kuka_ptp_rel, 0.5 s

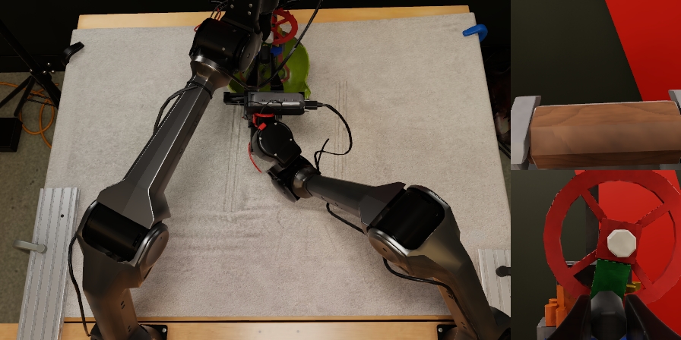R joints 47 129 -76 -69 47 -15, 487 54 200, 97 -3 25, -3 -100 0, 18. L joints -27 113 -113 33 -24 -12, 569 60 324, 91 -2 -41, -2 -100 -1, 74. Camera -33 17 968, 37 6 -93, 0 -100 -7

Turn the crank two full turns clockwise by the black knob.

R: PTP_REL {A1 0.40, A2 0.38, A3 -1.05, A4 0.50, A5 0.37, A6 -0.22}
R: GRIP(0.0)
L: PTP_REL {A1 -0.13, A2 0.00, A3 0.00, A4 -0.01, A5 0.00, A6 -0.06}
L: GRIP(33.0)
